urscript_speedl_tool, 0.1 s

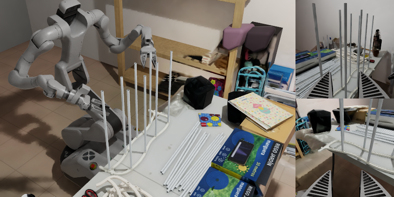R -238 1109 1499, 86 50 7, 8 0 -100, 58. L 10 929 1711, 6 21 -98, -100 0 -6, 57. Base. Camera 1246, 0 56 83, 100 0 0

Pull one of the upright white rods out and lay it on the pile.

speedl(in_tool([0.000, 0.000, 0.000, 0.00, 0.00, 0.00]), a=5) # right
rq_move(133) # right
speedl(in_tool([0.000, 0.000, 0.000, 0.00, 0.00, 0.00]), a=5) # left
rq_move(133) # left
set_base([0.051, -0.002, 0.00])
